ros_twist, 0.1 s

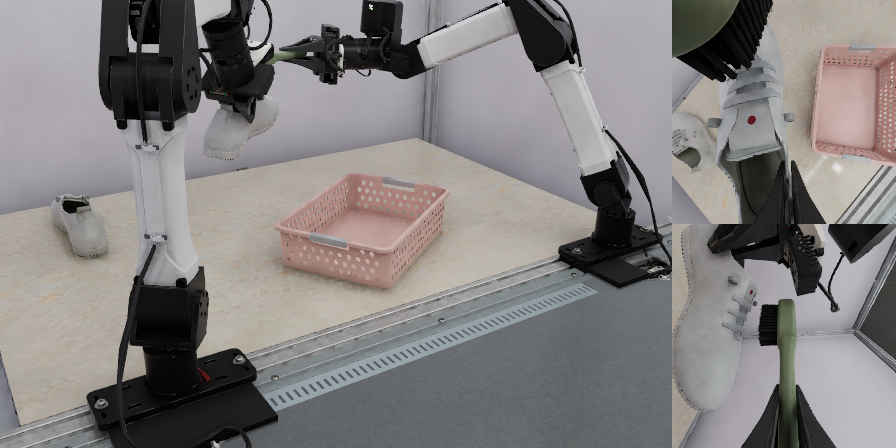R 425 18 326, 19 98 6, 0 -6 100, 14. L 313 146 256, 40 -35 -85, -75 -65 -8, 6. Camera -721 591 555, 79 -46 -40, -51 -86 0

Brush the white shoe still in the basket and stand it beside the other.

right_twist: {linear: {x: 0.051, y: 0.015, z: -0.246}, angular: {x: -0.21, y: 0.30, z: 0.02}}
right_gripper: {position: 0.000}
left_twist: {linear: {x: -0.002, y: -0.005, z: 0.003}, angular: {x: -0.04, y: 0.02, z: 0.00}}
left_gripper: {position: 0.000}
